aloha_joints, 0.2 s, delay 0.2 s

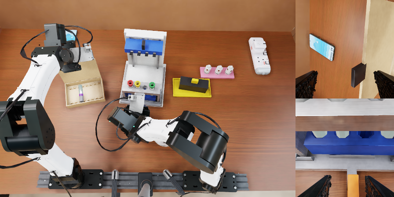R joints 61 109 53 -6 43 54, 294 26 54, 77 -4 -63, -8 -100 -4, 35. L joints 4 102 80 -34 -2 83, 460 292 178, 57 8 -82, -80 -18 -58, 63. Camera -44 -21 886, 41 1 -91, 1 -100 0
[0.062, 1.773, 1.401, -0.589, -0.030, 1.445, 0.71, 1.066, 1.904, 0.931, -0.098, 0.756, 0.946, 0.39]

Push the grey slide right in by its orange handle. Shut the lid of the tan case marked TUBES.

[0.054, 1.809, 1.315, -0.520, -0.075, 1.430, 0.70, 1.065, 1.939, 0.911, -0.080, 0.757, 0.942, 0.40]
